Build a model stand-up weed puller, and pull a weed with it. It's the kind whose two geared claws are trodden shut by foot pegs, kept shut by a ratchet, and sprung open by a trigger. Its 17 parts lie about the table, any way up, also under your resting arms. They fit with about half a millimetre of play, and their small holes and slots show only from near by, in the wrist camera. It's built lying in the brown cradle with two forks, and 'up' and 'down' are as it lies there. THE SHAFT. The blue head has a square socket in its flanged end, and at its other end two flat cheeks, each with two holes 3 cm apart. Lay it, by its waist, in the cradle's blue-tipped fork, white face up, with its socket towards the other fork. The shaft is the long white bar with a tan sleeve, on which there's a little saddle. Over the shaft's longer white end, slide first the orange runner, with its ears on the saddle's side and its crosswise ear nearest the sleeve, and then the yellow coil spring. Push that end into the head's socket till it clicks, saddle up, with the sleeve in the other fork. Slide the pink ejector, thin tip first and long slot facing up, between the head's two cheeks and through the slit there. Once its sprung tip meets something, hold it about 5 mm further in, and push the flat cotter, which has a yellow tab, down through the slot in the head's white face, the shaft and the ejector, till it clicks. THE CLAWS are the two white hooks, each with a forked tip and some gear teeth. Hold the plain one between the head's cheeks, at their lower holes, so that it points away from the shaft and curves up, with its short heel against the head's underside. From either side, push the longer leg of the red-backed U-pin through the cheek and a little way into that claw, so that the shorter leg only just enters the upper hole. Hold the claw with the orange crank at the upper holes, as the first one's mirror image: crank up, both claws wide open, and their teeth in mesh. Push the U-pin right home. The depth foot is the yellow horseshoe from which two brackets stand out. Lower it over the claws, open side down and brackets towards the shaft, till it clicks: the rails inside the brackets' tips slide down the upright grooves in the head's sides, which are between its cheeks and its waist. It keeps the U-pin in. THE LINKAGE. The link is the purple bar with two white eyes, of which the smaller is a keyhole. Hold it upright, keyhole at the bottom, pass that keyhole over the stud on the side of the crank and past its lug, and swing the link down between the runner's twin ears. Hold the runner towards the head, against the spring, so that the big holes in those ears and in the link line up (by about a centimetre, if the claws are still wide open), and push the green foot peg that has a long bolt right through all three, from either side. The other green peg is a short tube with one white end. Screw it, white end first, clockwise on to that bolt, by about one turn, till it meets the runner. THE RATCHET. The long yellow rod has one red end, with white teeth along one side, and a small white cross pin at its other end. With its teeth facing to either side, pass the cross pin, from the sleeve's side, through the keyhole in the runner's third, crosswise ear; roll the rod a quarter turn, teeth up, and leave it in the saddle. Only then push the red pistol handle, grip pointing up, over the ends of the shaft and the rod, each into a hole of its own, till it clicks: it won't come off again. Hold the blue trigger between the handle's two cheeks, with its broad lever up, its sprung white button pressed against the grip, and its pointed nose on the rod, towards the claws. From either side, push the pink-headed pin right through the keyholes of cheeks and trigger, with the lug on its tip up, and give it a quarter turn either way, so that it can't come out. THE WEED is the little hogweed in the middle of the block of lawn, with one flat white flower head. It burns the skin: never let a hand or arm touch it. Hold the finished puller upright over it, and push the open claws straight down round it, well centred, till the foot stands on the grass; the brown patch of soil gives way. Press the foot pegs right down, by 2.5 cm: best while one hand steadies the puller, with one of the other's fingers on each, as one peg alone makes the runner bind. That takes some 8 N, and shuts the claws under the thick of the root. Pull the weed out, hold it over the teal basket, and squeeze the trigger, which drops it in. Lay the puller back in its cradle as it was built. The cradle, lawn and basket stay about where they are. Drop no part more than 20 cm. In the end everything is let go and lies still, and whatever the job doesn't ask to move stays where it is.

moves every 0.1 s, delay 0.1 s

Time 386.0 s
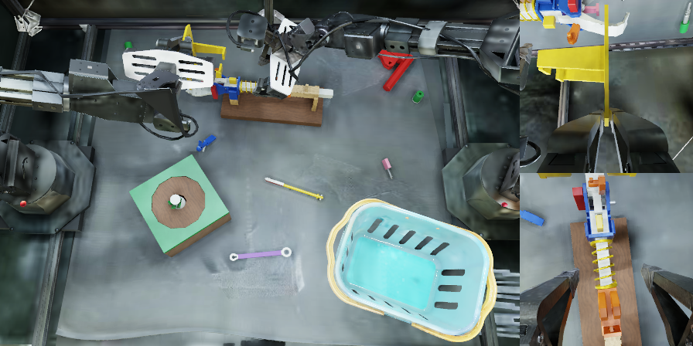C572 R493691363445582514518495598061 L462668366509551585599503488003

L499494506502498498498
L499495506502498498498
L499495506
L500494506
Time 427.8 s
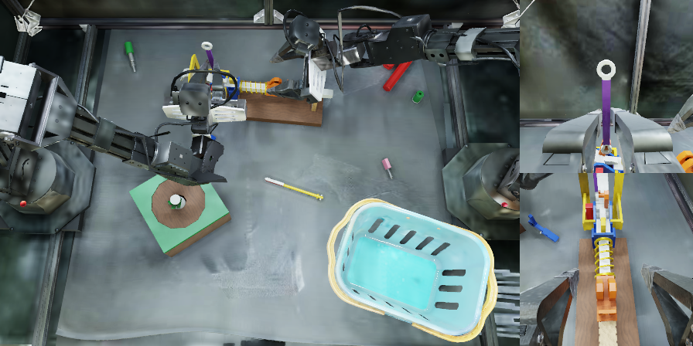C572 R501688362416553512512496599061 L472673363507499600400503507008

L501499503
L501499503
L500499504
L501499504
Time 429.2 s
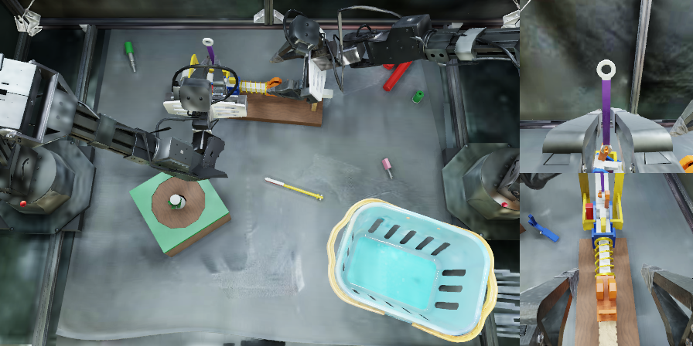C572 R501688362416553512512496599061 L472673365507499600400501507008

L511501499502500519493
L512502499502500520493
L511502499502500520493
L511504499502499521493
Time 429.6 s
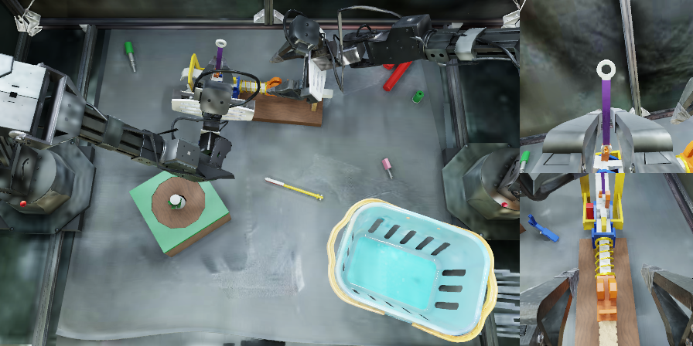C572 R501688362416553512512496599061 L477673364508499600403478507008

L511505498502499521493
L510506498501499521493
L509506498501500520493
L510507498501500520493
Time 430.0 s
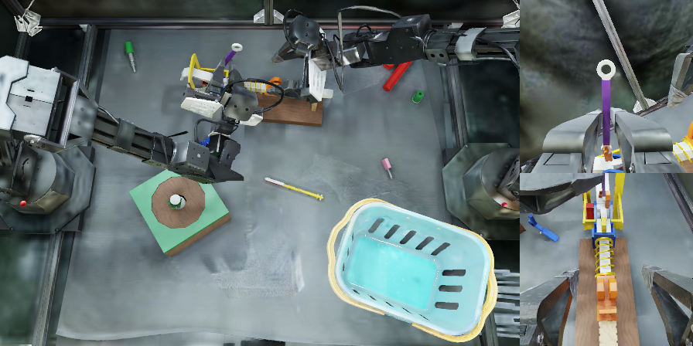C572 R501688362416553512512496599061 L481675364508498600412452506008

L510508498502500520493
L510507498502500520493
L509509498501500521493
L508509499501499520493
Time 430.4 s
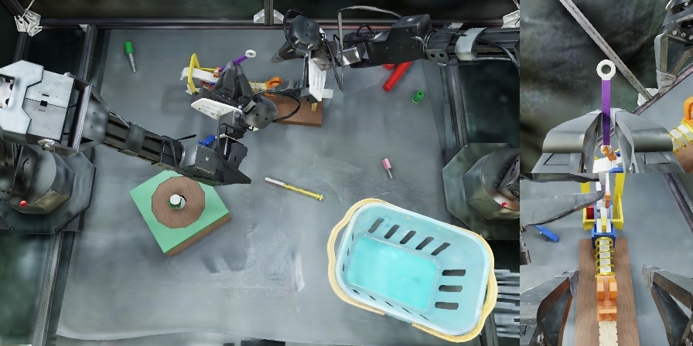C572 R501688362416553512512496599061 L485678364508497600429430504008

L508509499501499520493
L507510499501499520493
L506510499501500519493
L505511499501500519493
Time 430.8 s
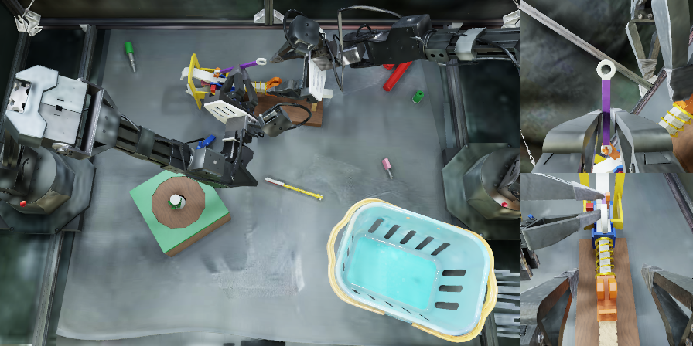C572 R501688362416553512512496599061 L488681363509497600451413502008

L505512499501500519493
L504512499501500519493
L502508499501500512493
L501507499501499511493
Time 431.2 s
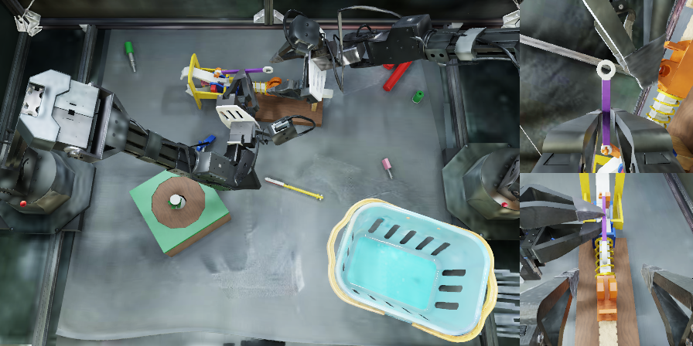C572 R501688362416553512512496599061 L490685363510497599474404500008

L501509499500499512493
L501508499500499511493
L500508499500500511493
L500509499500500512493
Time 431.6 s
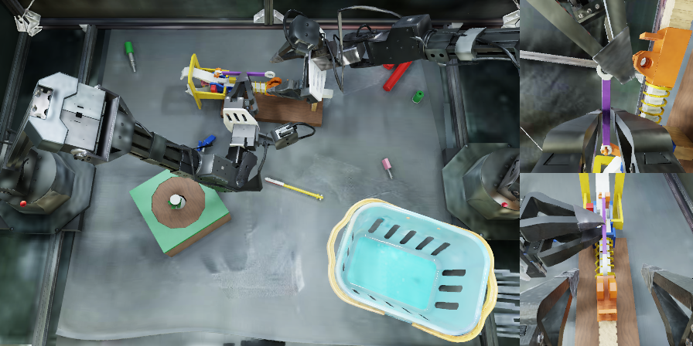C572 R501688362416553512512496599061 L491688363510497599489401498008

L500509499500500512493
L500506499500500507493
L500504499
L500503499
